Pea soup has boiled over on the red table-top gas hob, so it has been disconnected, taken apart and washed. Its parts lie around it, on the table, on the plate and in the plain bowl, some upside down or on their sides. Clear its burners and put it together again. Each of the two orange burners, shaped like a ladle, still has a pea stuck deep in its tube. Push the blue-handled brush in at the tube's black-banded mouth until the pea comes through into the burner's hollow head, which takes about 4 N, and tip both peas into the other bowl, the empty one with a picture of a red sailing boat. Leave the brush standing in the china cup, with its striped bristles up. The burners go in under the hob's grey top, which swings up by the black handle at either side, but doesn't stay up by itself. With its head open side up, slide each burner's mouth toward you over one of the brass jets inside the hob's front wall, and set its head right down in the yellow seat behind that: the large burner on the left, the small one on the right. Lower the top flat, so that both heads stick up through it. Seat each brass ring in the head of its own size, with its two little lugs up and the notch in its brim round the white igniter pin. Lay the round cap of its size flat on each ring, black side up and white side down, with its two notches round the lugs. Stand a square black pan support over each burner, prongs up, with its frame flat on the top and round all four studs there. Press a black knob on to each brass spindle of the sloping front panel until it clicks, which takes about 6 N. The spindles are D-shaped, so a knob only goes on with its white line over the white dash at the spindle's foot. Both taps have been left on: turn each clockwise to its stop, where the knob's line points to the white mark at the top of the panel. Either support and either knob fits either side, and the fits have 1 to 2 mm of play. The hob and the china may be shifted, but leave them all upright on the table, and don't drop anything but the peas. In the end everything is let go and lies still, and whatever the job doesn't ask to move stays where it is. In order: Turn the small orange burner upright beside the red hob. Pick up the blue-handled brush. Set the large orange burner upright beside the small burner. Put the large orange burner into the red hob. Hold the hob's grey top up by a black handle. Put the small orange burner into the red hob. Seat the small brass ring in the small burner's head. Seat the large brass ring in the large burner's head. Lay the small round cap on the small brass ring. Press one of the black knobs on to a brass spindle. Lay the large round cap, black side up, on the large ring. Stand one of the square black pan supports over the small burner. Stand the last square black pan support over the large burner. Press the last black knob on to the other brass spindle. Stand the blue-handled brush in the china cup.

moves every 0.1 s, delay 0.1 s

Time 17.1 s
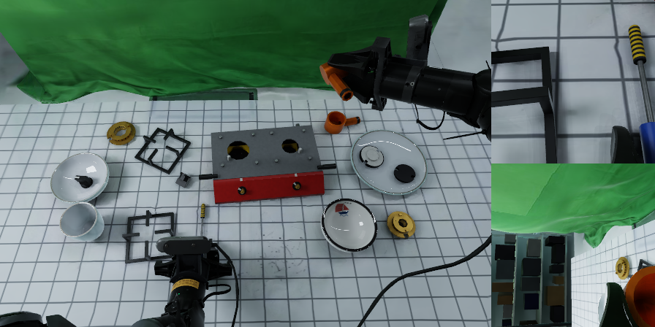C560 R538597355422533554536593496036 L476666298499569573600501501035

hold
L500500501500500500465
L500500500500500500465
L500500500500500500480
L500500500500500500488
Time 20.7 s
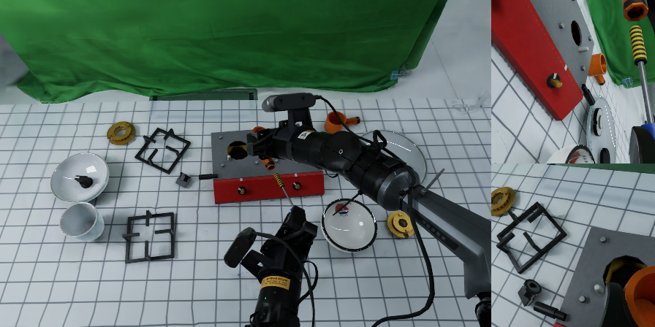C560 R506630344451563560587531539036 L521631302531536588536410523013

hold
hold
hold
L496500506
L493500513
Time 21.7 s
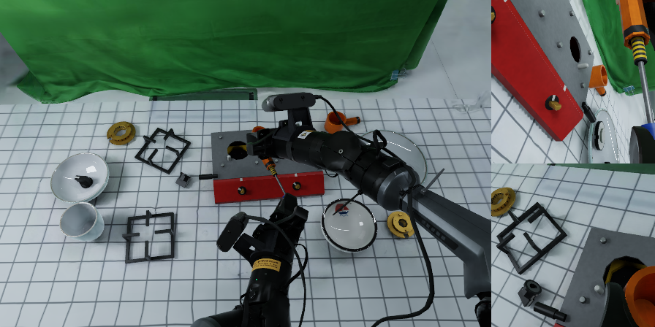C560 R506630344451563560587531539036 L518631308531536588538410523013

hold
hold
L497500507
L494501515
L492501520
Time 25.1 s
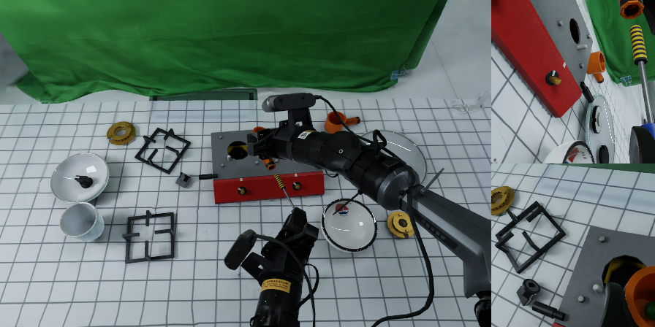C560 R506630344451564560587530539036 L522631301531535588537410523013

hold
hold
hold
hold
L489488496500501498490
L479477492500501496490
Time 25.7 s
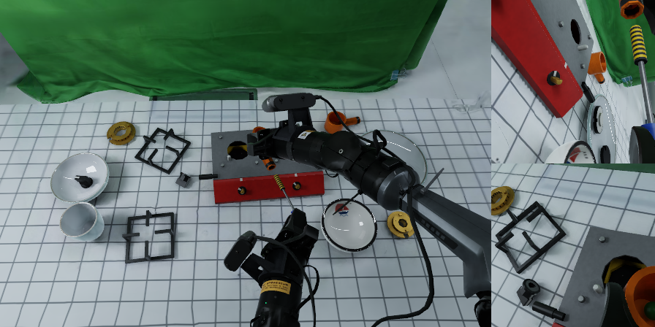C560 R506630344451564560587531539036 L521630300531535588537410523013

L462468487501502494490
L451465484501503493490
R501503492492504504490 L442467485501502492490
R502506485484507508490 L439469487502501492490
R506512473473513510490 L438474496502497492490
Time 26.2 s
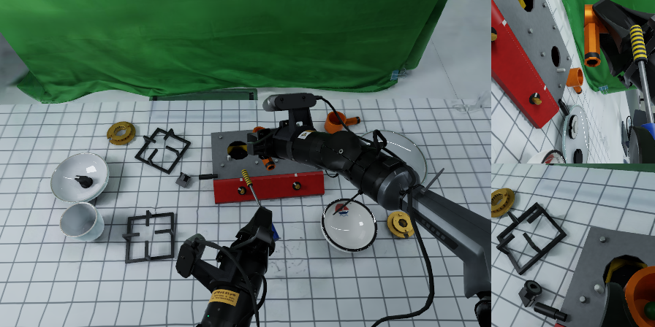C560 R506630343451565558587536533036 L501614295536530589527406521013

R510519464466516510490 L436479505502494492490
R517523459463520508490 L439490524501486496490
R521525459462523506490 L443501539500480501490
R528524460463527503490 L461515550498478505490
R532523462464529500490 L474525557496478508490
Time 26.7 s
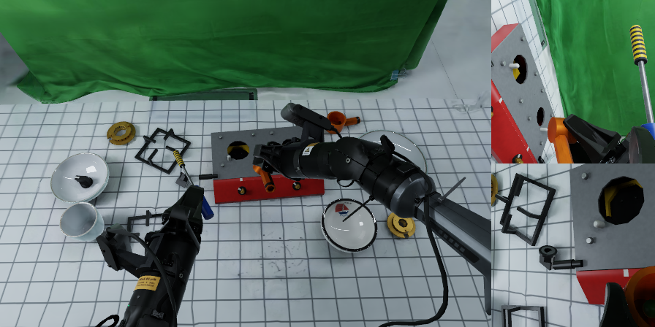C560 R512637328455581537584553486036 L476609305517526595518404523013

R536522463466532497490 L491531561495481508490
R539520464468533494490 L500533562494483506490
R543519465471536492490 L502535558495486505490
R546517467474537490490 L501537553495488504490
R549514468477539488490 L498533540496491503490
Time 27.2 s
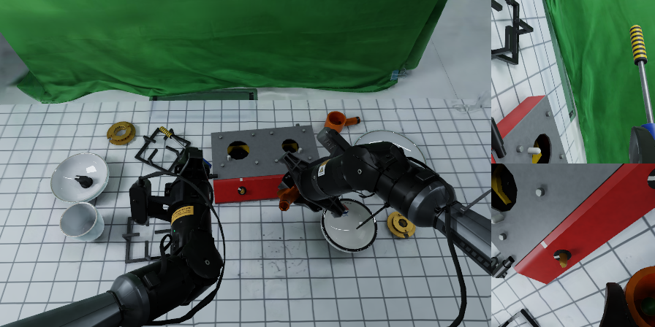C560 R527644314473595517565531431036 L474623330489533594521409535013

R550512469479540486490 L497527530497494501490
R550509472482540487490 L498516517498497500490
R550507474485540488490 L499508508
R537506482487534503490 L500503504
R524506490490528517490 L500502502
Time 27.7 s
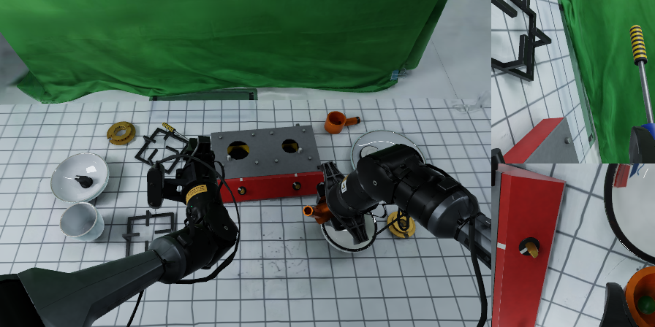C560 R545645304490599507521509403036 L473630337483535592521410539013

R512505495493522529490 L501502502
R503504499497519536490 L501502502
R500503502501518538490 L501501502
R499502502503517538490
R500500502506517538490
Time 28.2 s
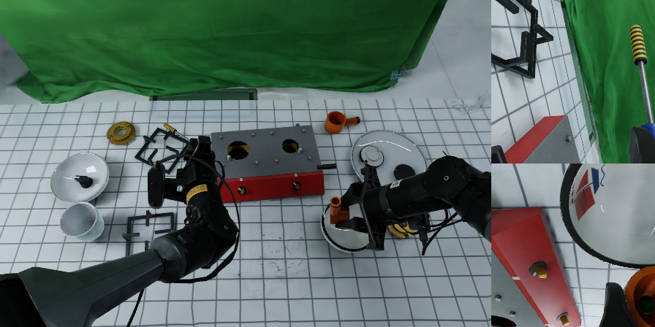C560 R547647303448584512487506401036 L473631337483536592520410539013

R501497502508517538490
R501496501510517537490
R499496499511515536490
R498496498510512531490
R498495499509510526490
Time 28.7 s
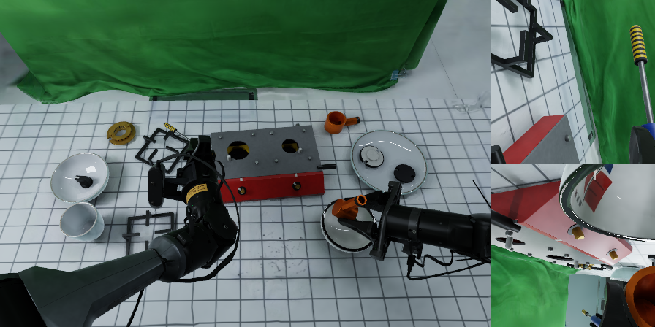C560 R548647305422549539459508409036 L473630337484536592520410539013

R498495498506506517490
R497496497503502510490
R496498496500500506490
R496499495499499505490
R496500495498499505490
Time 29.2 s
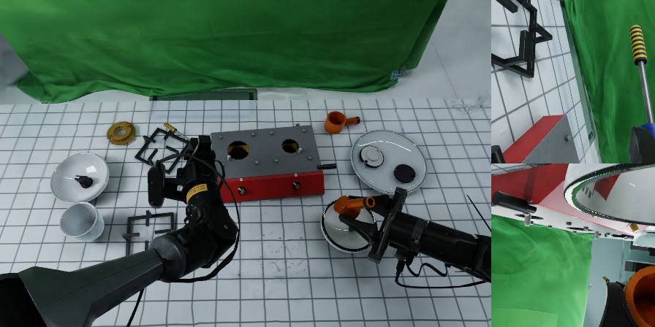C560 R548646306420538547453509412036 L473630337484536592520410539013

R495500494498499505490
R496499495498499504490
R498499497499499503490
hold
hold
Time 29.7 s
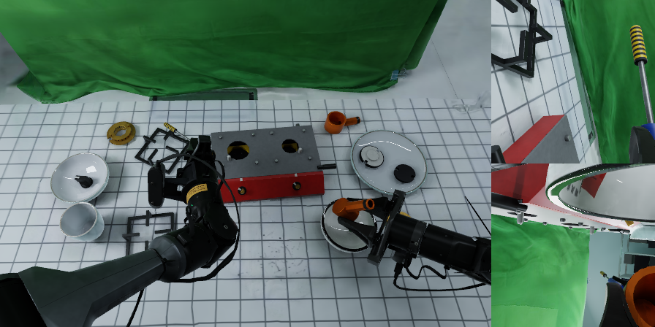C560 R547646305418535546453505412036 L473630337484536592520410539013

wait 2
R495501500504496493490
R491501500508493486490
R488500502515489475490
R487498505522486468490
R487497508525485465490
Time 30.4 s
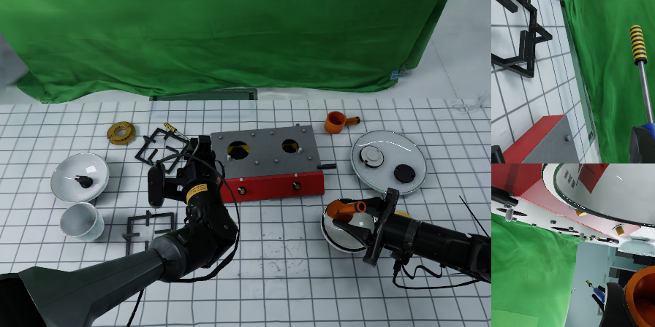C560 R544646304421545542465523409036 L473630337484536592520410539013

R487497509526485464490
R487496510526484464490
R487496510526484464490
R487495511527484464490
R487494512527484464490
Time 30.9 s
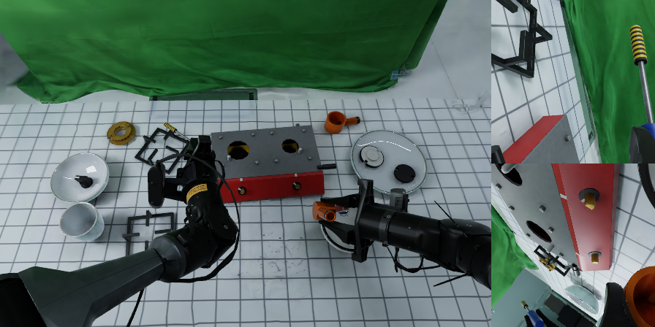C560 R538646307437565542507559419036 L473630337484536592520410539013

R487495514527484464490
R487496515527484464490
R487496515527484464490
R486496515527484464490
R486499516526484463490
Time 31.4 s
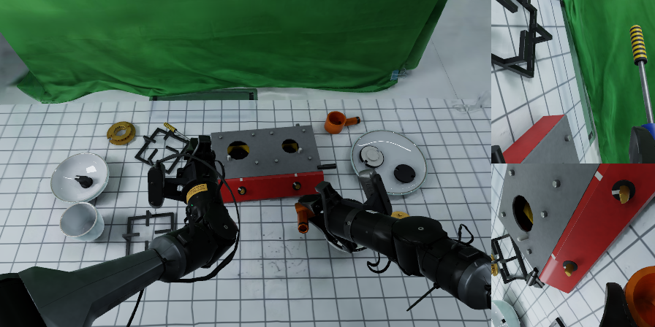C560 R530646310459575552555566448036 L473630337484536592520410539013

R486503517525485462490
R486503517525485462490
R485501517525486462490
R484500516523487462490
R484499517522486461490
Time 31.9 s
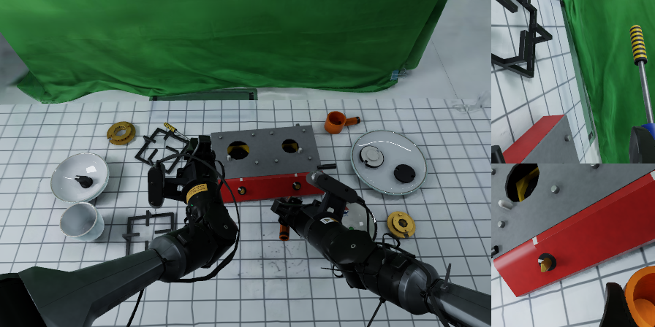C560 R522650314481573565591538484036 L473630337484536592520410539013

R487503514518488463490
R491507511515491466490
R495515508511495477490
R499522507509498486490
R500519507507500494490
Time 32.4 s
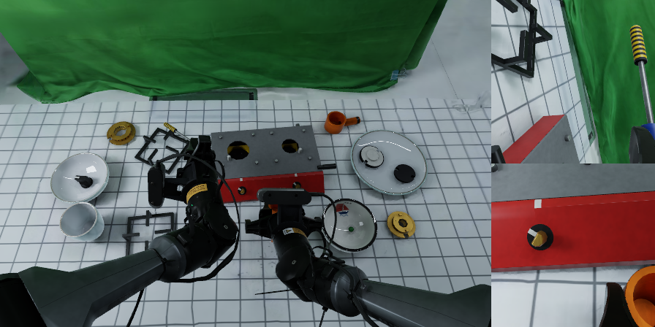C560 R517659316499568573600500501036 L473630337484536592520410539013

R500513507507500497490
R500503506506500498490
R501501504504500498490
R502501502
R502501501
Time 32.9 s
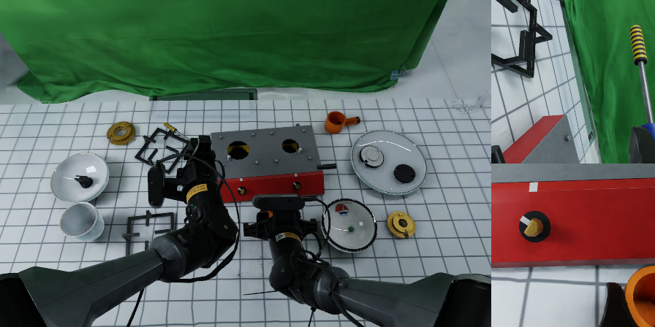C560 R516661317499565576600499502036 L473630337484536592520410539013

R502501501
R502501501
R502501501
R502501501
R502500501
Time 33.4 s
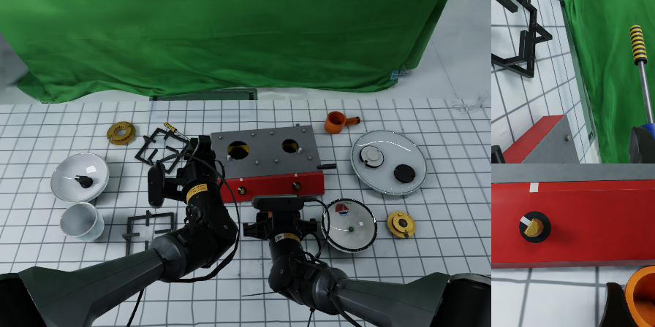C560 R516661317500564577600498502036 L473630337484536592520410539013

hold
hold
R500500500500500500519
R499500500500500500519
R500499500500500500515
R499495500
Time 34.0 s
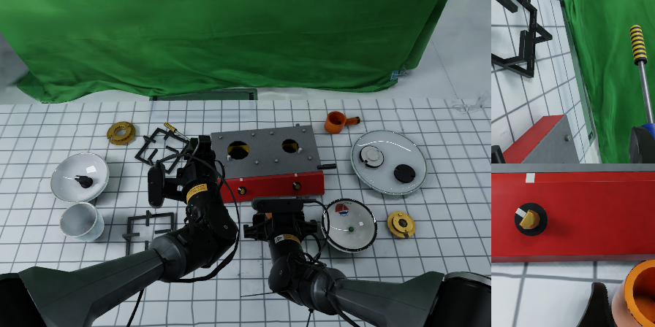C560 R517663317501564576600496502053 L473630337484536592520410539013

R499484494
R499475487
R498467483
R498464482
R499472489
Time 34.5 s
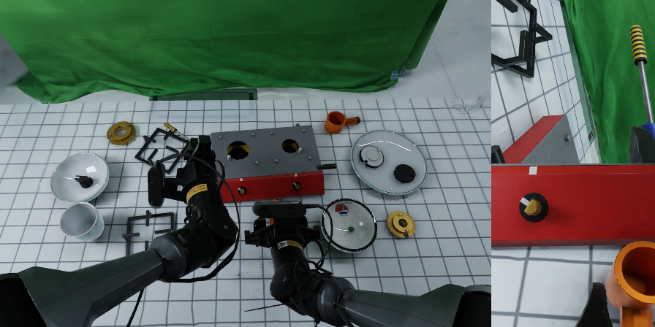C560 R517658311501565576600496502053 L473630337484536592520410539013

R500480496
R500486501
R499487502
R498487502502500502500
R498487502502500502500
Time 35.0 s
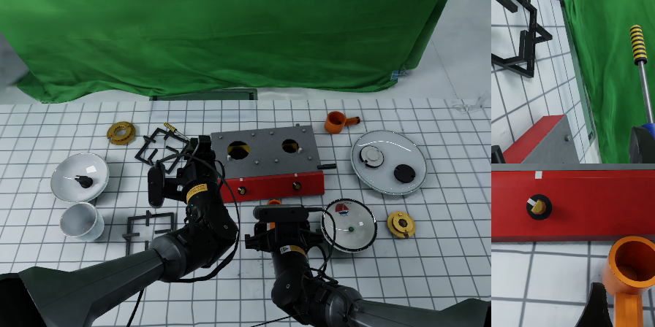C560 R517655310501565576600496502053 L473630337484536592520410539013

R499490502
R499494502
R498496501
R499498501
R499498501
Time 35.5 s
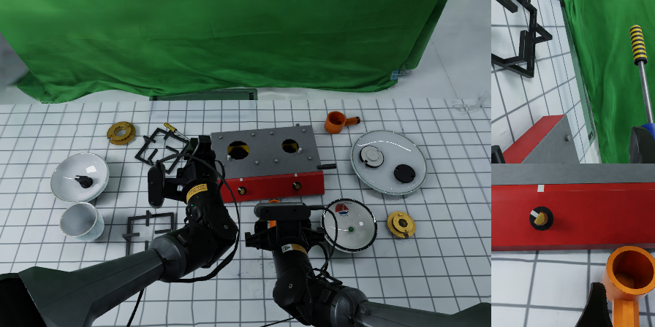C560 R517653310500564577600497502053 L473630337484536592520410539013

R499499501
R499499501
hold
R508495513498498503512
R518490526495495505512
R530484540493490507506
R536481547492486507500
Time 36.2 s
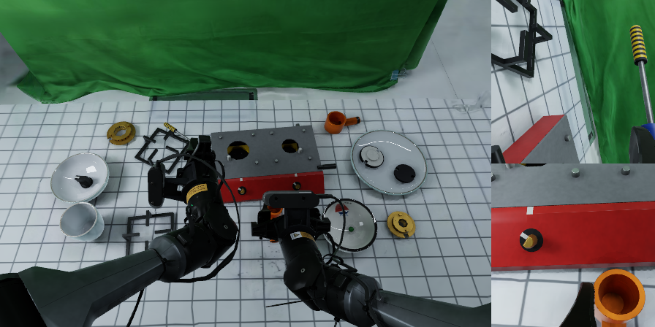C560 R523650318495567574600503504065 L473630337484536592520410539013

R538480549494481506500
R538479549497478506500
R538482548499475504500
R539485548501473503500
R538492548502469501500
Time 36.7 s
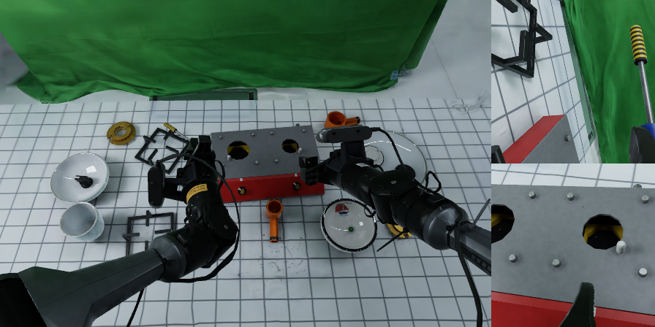C560 R541639342472567568595512527065 L473630337484536592520410539013

R538497548504466500500
R539501545506463499500
R540504542508461499500
R535506535509463499500
R529507528509466498500
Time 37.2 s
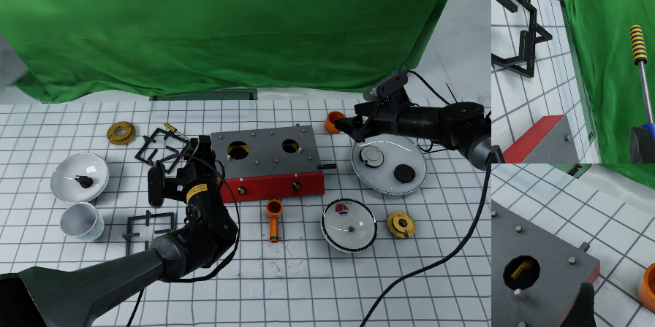C560 R558637365443559556573505569065 L473630337484536592520410539013

R522517517507471498500
R519526508505476498500
R511534500501484499500
R506536496499491500500
R501526495498495501500
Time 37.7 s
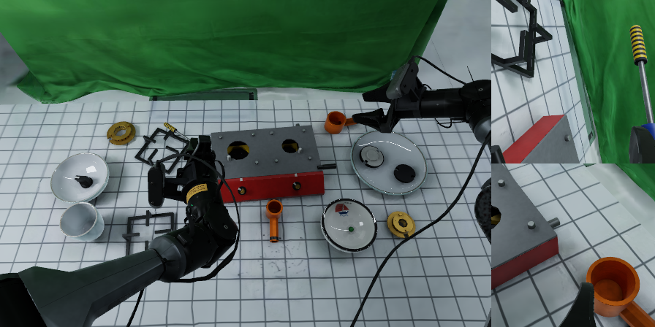C560 R565645371430557544551496586065 L473630337484536592520410539013

R499515495498497501500
R499507496
R499503496
R499503496
R499504496
R499503496
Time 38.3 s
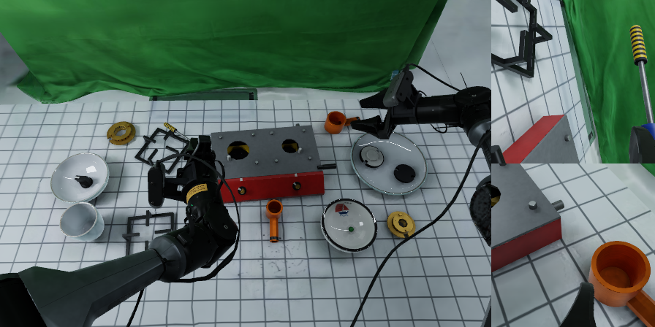C560 R565648371429557542549497587065 L473630337484536592520410539013

R500503497
R500502498
hold
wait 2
R489510505
R479519509
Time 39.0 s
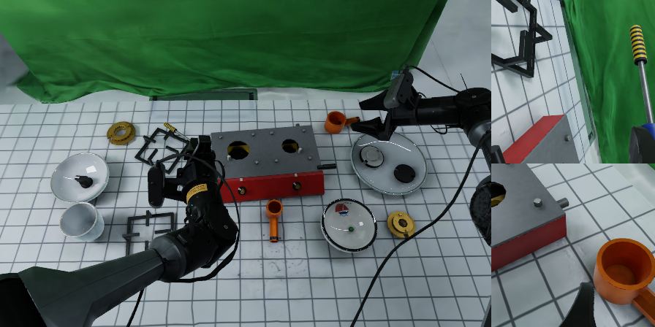C560 R565649370428557541549498587065 L473630337484536592520410539013

R475525513
R471526516502501499500
R477520516
R482516514502502499500
R490508511
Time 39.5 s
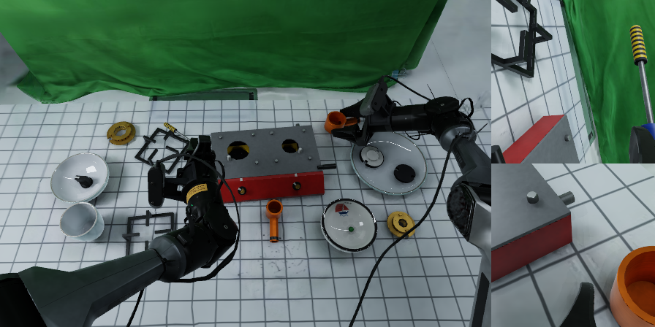C560 R555660374428557540548500588065 L473630337484536592520410539013

R496501508
R499498506
R499497505
R499497505
R499497505
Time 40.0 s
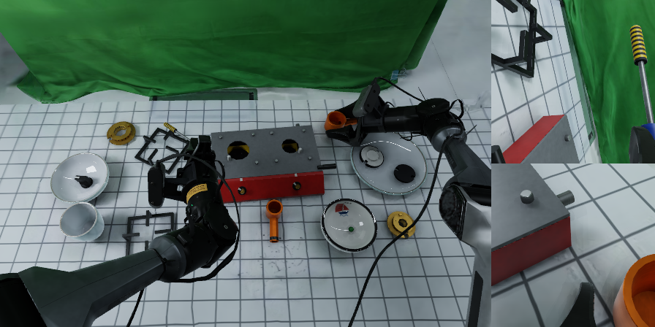C560 R554661374428557540548499588065 L473630337484536592520410539013

R499497504
R500498502
hold
hold
hold
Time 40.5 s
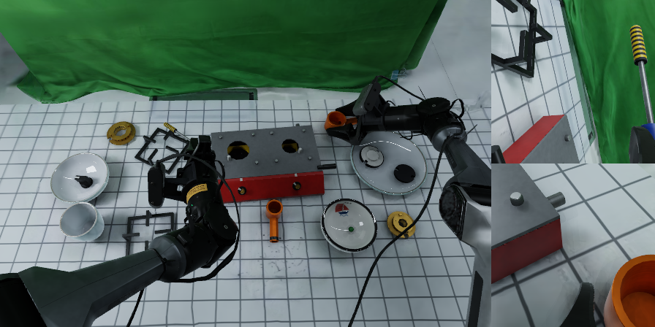C560 R555661376429557542550498587065 L473630337484536592520410539013

R499499500500500500460
R499499500500500500460
R500499500500500500460
R500499500500500500460
R500499500500500500460
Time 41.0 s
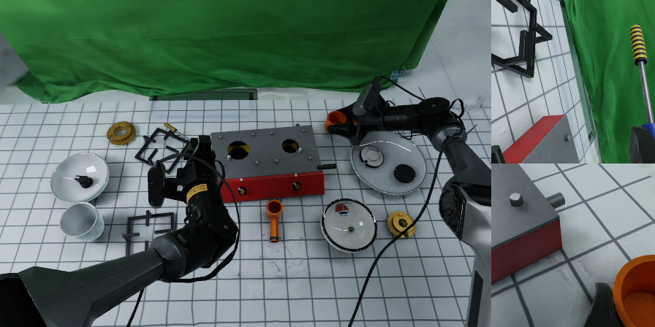C560 R555661376429557542550498587048 L473630337484536592520410539013

R500499500500500500460
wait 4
R499486498498501500490
R497472496496502500490
R493472491486507499490
R489477485478511498490
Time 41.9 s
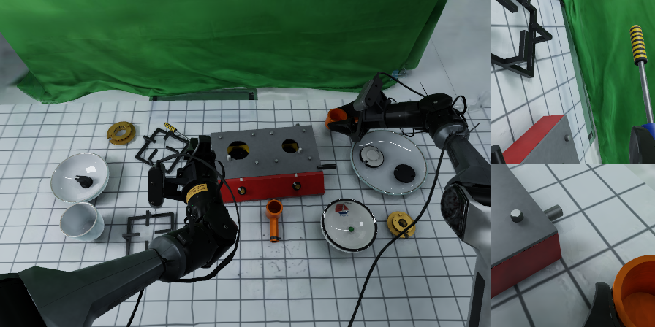C560 R554655376431559542554503584048 L473630337484536592520410539013

R487486479471518497490
R487493476467522496490
R491494477468527495490
R495493479470530493490
R499491481474533493490 L518495499505504496490
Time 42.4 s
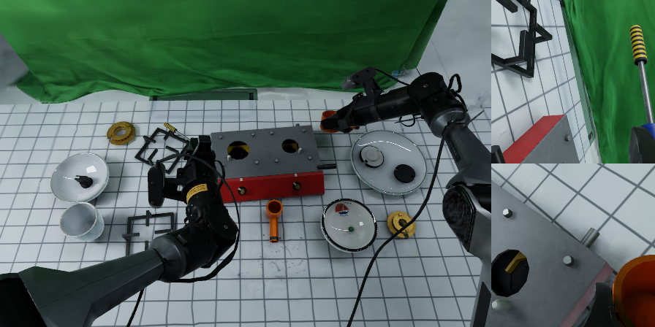C560 R549651368446579530577531556048 L473630337484536592520410539013

R501489482477535492490 L536490498509508491490
R504486484481537493490 L557484494514514484490
R506484486484538493490 L570480489517517480490
R508481488489540493490 L575479483516520478490
R509479488491541493490 L575479478515521477490
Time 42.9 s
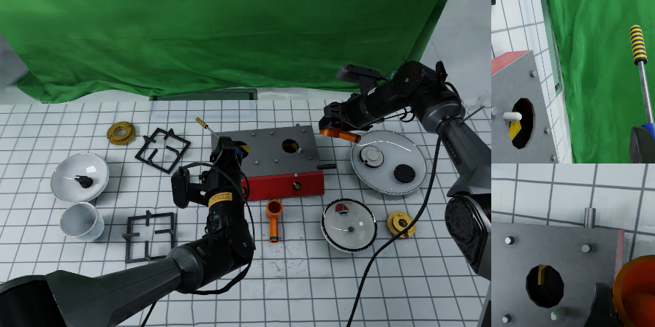C560 R550646360470592526595531500048 L495626335507522597508403521013

R510476489495541494490 L573480472512522476490
R511474490498542495490 L572481468510522476490
R512471492502542497490 L569483463507523476490
R512469493505542498490 L567484459505524476490
R512469494508539500490 L564485454503525477490
